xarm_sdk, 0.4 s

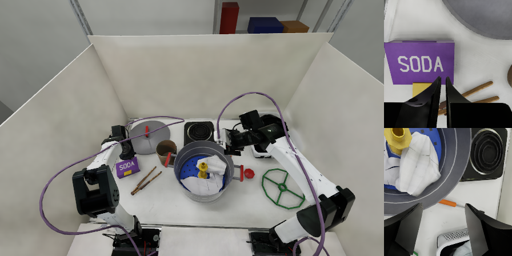R 345 -102 261, 28 62 -73, 92 5 39, 61. L 367 415 105, 41 19 -89, 42 -91 0, 5. Camera -75 35 873, 65 4 -76, 3 -100 -2
right.set_servo_cartesian([345.0, -102.1, 261.5, 151.8, -34.0, 109.9])
right.set_gripper_position(606)
left.set_servo_cartesian([367.3, 414.8, 105.4, 179.9, -27.1, 24.9])
left.set_gripper_position(53)

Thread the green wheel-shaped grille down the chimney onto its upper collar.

right.set_servo_cartesian([349.6, -131.1, 267.3, 147.9, -37.4, 88.5])
right.set_gripper_position(614)
left.set_servo_cartesian([367.3, 415.0, 105.3, 179.9, -27.1, 25.0])
